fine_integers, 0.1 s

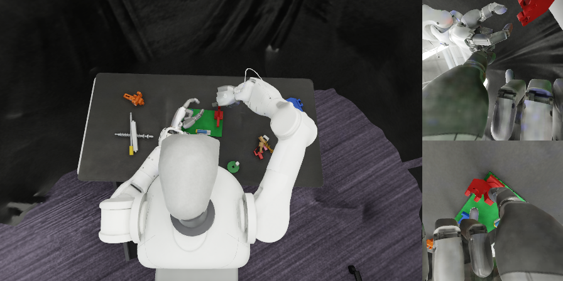R 525 -126 109, 27 3 -96, -15 -99 -7, 34, tips -40 -77 198, -37 -118 196, -17 -77 100, 3 -78 93, 23 -84 83. L 503 -15 129, 40 -91 -4, 91 41 -4, 34, tips -46 73 199, -44 116 199, -20 75 101, 1 77 96, 18 80 85. Camera -9 -42 1240, 30 -2 -95, -2 -100 1
52547,-12577,10854,-30554,2412,-4152,3443,-4040,-7727,19771,-3725,-11843,19623,-1723,-7734,9981,272,-7841,9318,2263,-8373,8338,50256,-1509,12889,8975,14367,-9097,3401,-4591,7339,19855,-4384,11591,19852,-1965,7494,10057,79,7698,9569,1804,8036,8534

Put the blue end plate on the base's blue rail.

52465,-13952,11150,-30282,3499,-4155,3630,-4026,-7757,19761,-3712,-11803,19612,-1723,-7734,9981,272,-7841,9318,2263,-8373,8338,50268,-1505,12900,8970,14372,-9098,3635,-4574,7377,19845,-4360,11523,19832,-1965,7493,10058,82,7694,9573,1801,8042,8529
